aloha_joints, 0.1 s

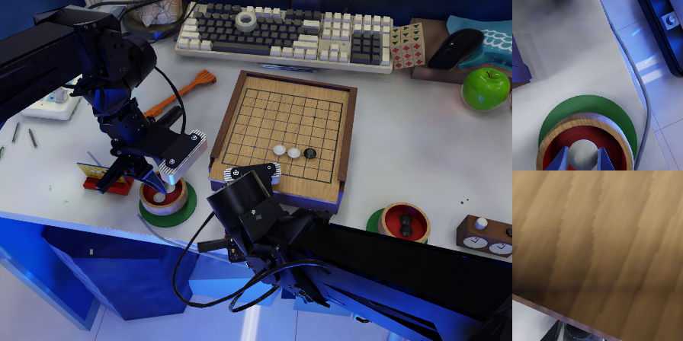R joints 46 119 74 -12 17 23, 377 14 14, 55 17 -82, 30 -95 0, 23. L joints -13 133 116 -78 22 104, 412 154 66, -17 -37 -91, -91 42 0, 18. Camera 75 -28 605, 57 8 -82, 13 -99 0
[-0.221, 2.317, 2.032, -1.362, 0.386, 1.818, 0.20, 0.807, 2.072, 1.293, -0.211, 0.297, 0.403, 0.26]

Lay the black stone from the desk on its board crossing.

[-0.218, 2.306, 2.037, -1.375, 0.386, 1.817, 0.00, 0.807, 2.077, 1.299, -0.207, 0.287, 0.395, 0.26]
